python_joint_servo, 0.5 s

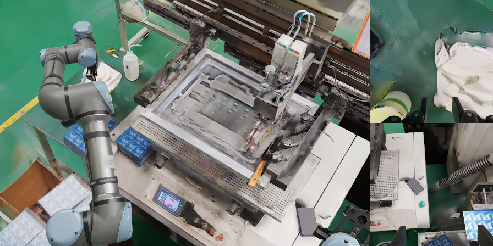R joints -72 -53 -111 -77 80 15, 374 -371 648, 51 -1 -86, -1 -100 1, 88. L joints -39 -160 -41 -69 90 -74, 642 898 116, 0 0 -100, 82 58 0, 35. Camera -191 -323 1757, 45 36 -82, 63 -78 0
right.servo_j([-1.257, -0.920, -1.940, -1.342, 1.404, 0.268])
right.gripper.move(0.088)
left.servo_j([-0.675, -2.791, -0.717, -1.207, 1.569, -1.295])
left.gripper.move(0.035)

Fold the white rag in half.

left.servo_j([-0.642, -2.937, -0.618, -1.165, 1.569, -1.340])
